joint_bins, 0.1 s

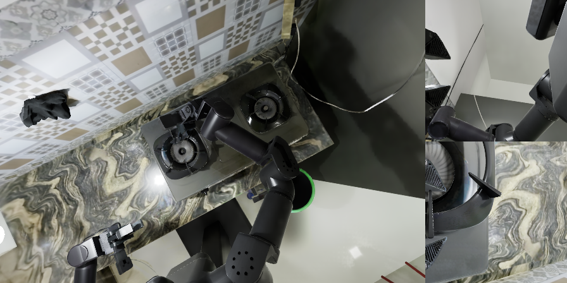R joints -46 -51 45 -93 -14 26 73, 487 -176 246, 2 62 -78, 100 -4 -1, 56. L joints 3 43 -20 -102 -60 -70 48, 235 59 413, 8 -79 61, -16 -62 -77, 33. Camera 290 -283 1146, 9 -5 -100, -50 -87 -1

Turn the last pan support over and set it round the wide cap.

126 129 130 129 131 129 129 38 128 128 128 128 128 128 128 82
